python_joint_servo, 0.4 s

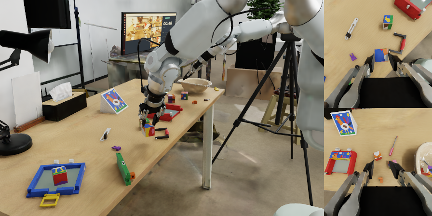R joints 40 27 -77 105 128 -27 43, 616 -260 139, 64 8 -76, 5 -100 -6, 46. L joints -73 -50 140 -92 -106 15 22, 565 280 79, 36 -32 -88, -65 -76 1, 37. Camera 121 1120 484, 40 -86 -33, -91 -42 0
right.servo_j([0.691, 0.478, -1.345, 1.825, 2.240, -0.479, 0.751])
right.gripper.move(0.046)
left.servo_j([-1.271, -0.879, 2.444, -1.608, -1.857, 0.266, 0.392])
left.gripper.move(0.037)

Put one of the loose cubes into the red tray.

right.gripper.move(0.047)
left.servo_j([-1.258, -0.942, 2.311, -1.666, -2.054, 0.383, 0.182])
left.gripper.move(0.027)
